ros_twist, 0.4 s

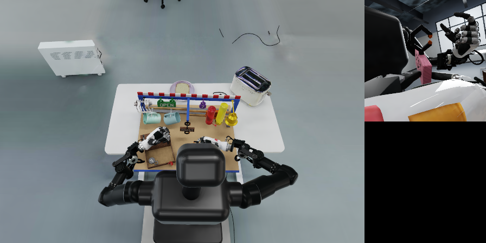R 277 -46 253, -44 84 32, 83 52 -20, 12, tips -43 125 186, -51 167 198, -51 123 149, -71 125 142, -93 128 136. L 280 135 368, -40 -49 78, 80 -60 3, 63, tips -1 123 174, 1 206 183, 17 140 131, 32 150 122, 53 158 115. Camera -172 33 1299, 51 1 -86, 3 -100 0

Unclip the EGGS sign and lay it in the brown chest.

right_twist: {linear: {x: -0.020, y: 0.007, z: 0.043}, angular: {x: 0.41, y: 0.58, z: 0.02}}
right_gripper: {position: 0.000}
right_thumb: {thumb_x: 0.000, thumb_y: 0.000, thumb_z: 0.000}
right_index: {index_x: 0.000, index_y: 0.000, index_z: 0.000}
right_middle: {middle_x: 0.000, middle_y: 0.000, middle_z: 0.000}
right_ring: {ring_x: 0.000, ring_y: 0.000, ring_z: 0.000}
right_little: {little_x: 0.000, little_y: 0.000, little_z: 0.000}
left_twist: {linear: {x: -0.007, y: -0.103, z: 0.019}, angular: {x: 0.59, y: -0.42, z: -0.07}}
left_gripper: {position: 0.067}
left_thumb: {thumb_x: 0.000, thumb_y: 0.000, thumb_z: 0.000}
left_index: {index_x: 0.000, index_y: 0.000, index_z: 0.000}
left_middle: {middle_x: 0.000, middle_y: 0.000, middle_z: 0.000}
left_ring: {ring_x: 0.000, ring_y: 0.000, ring_z: 0.000}
left_little: {little_x: 0.000, little_y: 0.000, little_z: 0.000}
